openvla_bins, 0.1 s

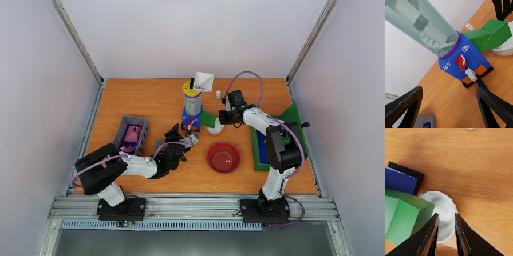R 151 -46 1051, -29 7 96, 96 -4 29, 19. L -45 15 949, 21 -69 70, 64 63 44, 73. Camera 966, -1 -51 -86

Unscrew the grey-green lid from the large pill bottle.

128 128 128 128 128 128 55 123 130 126 114 126 128 206
